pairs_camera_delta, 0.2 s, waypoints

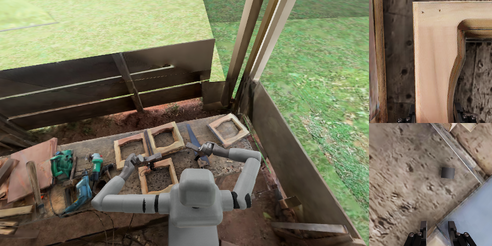R 101 303 1379, -25 42 87, 49 -72 49, 31. L -252 371 1346, 38 42 82, 32 77 -55, 54. Camera 1337, -2 -56 -83

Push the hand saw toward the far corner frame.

R: position x=+27 y=-1 z=-1 rotation rx=+0.0 ry=+1.2 rz=+0.9 grip=-1 | L: position x=-51 y=+8 z=-7 rotation rx=+0.3 ry=+0.0 rz=+0.1 grip=-40
